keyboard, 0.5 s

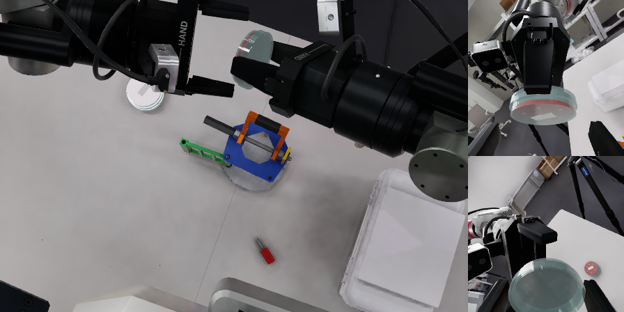R 31 628 212, -83 31 46, 53 70 48, 72. L -3 640 229, 98 10 -14, -17 64 -75, 87. Camera 1067, 0 99 16, 100 0 0

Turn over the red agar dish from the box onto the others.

R> x17 L> d7 r3 s4
